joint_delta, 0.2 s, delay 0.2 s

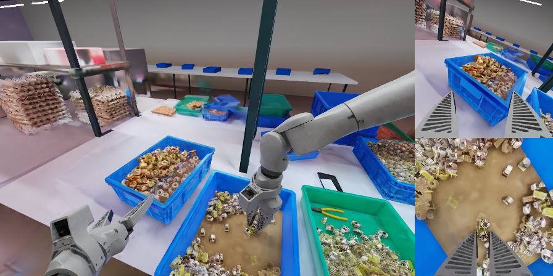R joints 43 -44 -137 -127 26 -31 46, 234 -135 35, -3 6 -100, 82 57 0, 25. L joints 141 -18 -10 -166 -18 31 -11, 212 261 165, 92 0 -38, 13 -94 32, 119. Base. Camera -119 26 594, 87 0 -50, 0 -100 0

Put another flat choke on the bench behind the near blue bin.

R512496501497503502516481 B500500500
